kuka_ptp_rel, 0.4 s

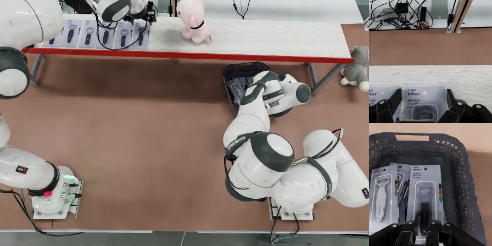R joints -68 -63 103 -157 125 134 -74, 439 -440 56, 50 9 -86, 19 -98 1, 17. L joints -17 24 -20 -91 28 130 -46, 660 154 299, 40 -1 -92, -3 -100 0, 78. Camera -165 -25 1075, 40 -2 -92, 0 -100 2

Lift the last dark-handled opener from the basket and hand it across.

R: PTP_REL {A1 9.26, A2 0.00, A3 -5.44, A4 -1.21, A5 -6.10, A6 0.71, A7 5.89}
R: GRIP(0.0)
L: PTP_REL {A1 -0.11, A2 -0.53, A3 -0.17, A4 0.93, A5 -0.53, A6 -1.48, A7 0.32}
L: GRIP(79.4)
